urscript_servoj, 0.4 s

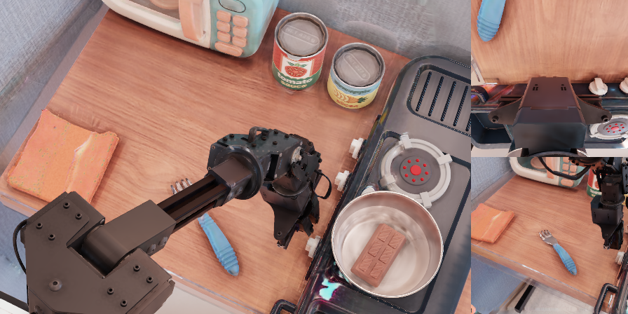R joints -16 18 20 -16 48 -95, 304 -128 44, -1 -24 -97, 100 -3 0, 11. Camera 29 -169 849, 36 17 -92, 42 -91 0
servoj([-0.2813, 0.3125, 0.3422, -0.2843, 0.8457, -1.6572])
rq_move(205)

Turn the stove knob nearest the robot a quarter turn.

servoj([-0.2843, 0.3203, 0.3385, -0.2972, 0.8417, -1.6614])
rq_move(207)
